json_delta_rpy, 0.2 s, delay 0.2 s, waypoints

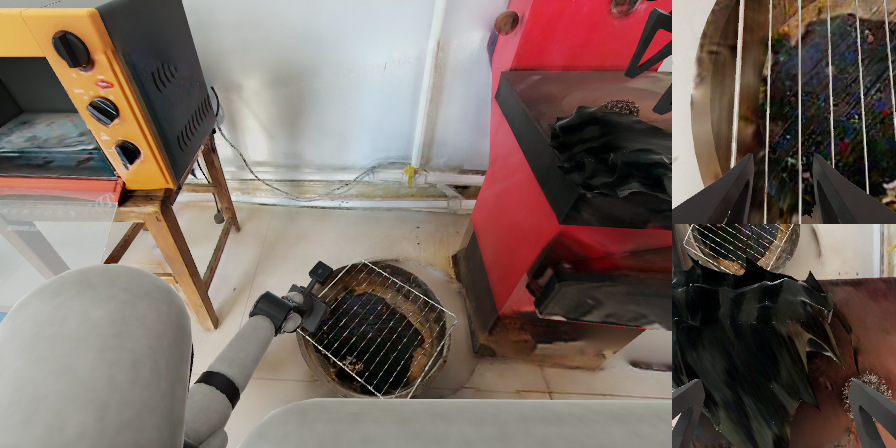R 498 -337 685, 14 29 -95, 98 -16 10, 89. L 501 116 139, 46 -38 -80, -62 -79 2, 38. Base. Camera 64 61 865, 71 2 -70, 1 -100 -1

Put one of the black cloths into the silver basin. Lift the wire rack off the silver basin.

{"right": {"position": {"x": -2.1, "y": -1.5, "z": -31.2}, "rotation": {"roll": 0.2, "pitch": 2.7, "yaw": 0.3}}, "left": {"position": {"x": 16.1, "y": -17.4, "z": -22.8}, "rotation": {"roll": 0.1, "pitch": -1.5, "yaw": -0.2}, "grip": 0.43}}
